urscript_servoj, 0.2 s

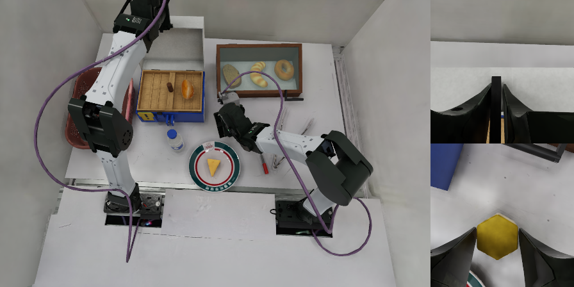R joints 48 103 54 2 18 18, 318 -18 52, 66 28 -70, 38 -92 -1, 55. L joints -13 117 119 -28 -11 -6, 583 215 296, 90 2 -43, 2 -100 0, 11. Camera -26 25 839, 31 0 -95, 5 -100 2
servoj([0.8354, 1.7945, 0.9488, 0.0407, 0.3107, 0.3151]) # right
rq_move(95) # right
servoj([-0.2204, 2.0475, 2.0816, -0.4809, -0.1873, -0.1124]) # left
rq_move(224) # left

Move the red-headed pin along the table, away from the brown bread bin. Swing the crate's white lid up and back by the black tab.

rq_move(215) # right
servoj([-0.2220, 2.0442, 2.0930, -0.4754, -0.1827, -0.1090]) # left
rq_move(180) # left
